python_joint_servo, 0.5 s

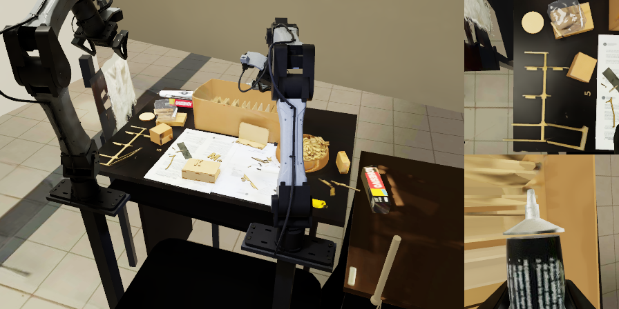R joints 17 133 129 -56 -13 -70, 529 -68 159, 39 37 -85, 92 -7 39, 32. L joints 14 77 98 -85 5 12, 271 326 314, 44 1 -90, 2 -100 0, 98. Camera -636 -347 712, 78 26 -57, 32 -95 0
right.servo_j([0.303, 2.325, 2.249, -0.983, -0.234, -1.218])
right.gripper.move(0.032)
left.servo_j([0.240, 1.346, 1.708, -1.479, 0.093, 0.201])
left.gripper.move(0.098)

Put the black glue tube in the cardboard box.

right.servo_j([0.320, 2.401, 2.222, -0.878, -0.261, -1.187])
right.gripper.move(0.028)
